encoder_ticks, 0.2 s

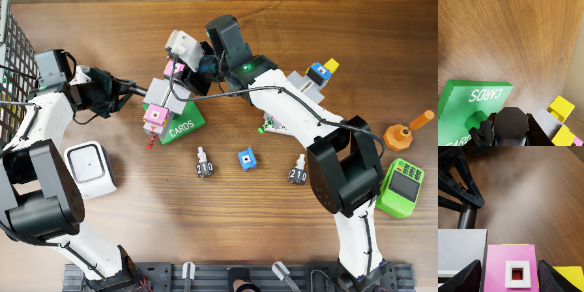R joints 32 127 101 -15 -30 -24, 456 137 148, 29 78 -56, 94 -34 1, 46. L joints 16 109 70 -26 42 -56, 439 259 97, 50 -55 -67, 67 -24 71, 20. Camera 30 32 906, 30 1 -95, 0 -100 -1
2416,3490,3193,1881,1705,1775,46,2235,3291,2850,1753,2522,1411,20

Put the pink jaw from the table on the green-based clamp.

2418,3497,3202,1872,1707,1768,61,2235,3291,2850,1753,2522,1411,14
